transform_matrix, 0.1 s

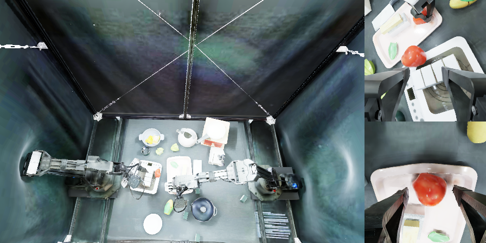R -32 33 25, -1 -2 -100, -8 100 -2, 61. L 9 219 135, -3 -67 -74, -79 47 -39, 40. Camera -227 52 1259, 45 -3 -89, 1 -100 3
right matrix: -0.997 -0.077 -0.007 -0.032 -0.077 0.997 -0.017 0.033 0.008 -0.016 -1.000 0.025; gripper: 0.061
left matrix: -0.612 -0.790 -0.032 0.009 -0.574 0.472 -0.669 0.219 0.544 -0.391 -0.742 0.135; gripper: 0.040

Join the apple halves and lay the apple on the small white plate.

right matrix: -0.997 -0.078 -0.007 -0.031 -0.078 0.997 -0.019 0.033 0.009 -0.018 -1.000 0.019; gripper: 0.062
left matrix: -0.609 -0.793 -0.028 0.009 -0.577 0.467 -0.670 0.218 0.544 -0.391 -0.742 0.134; gripper: 0.033
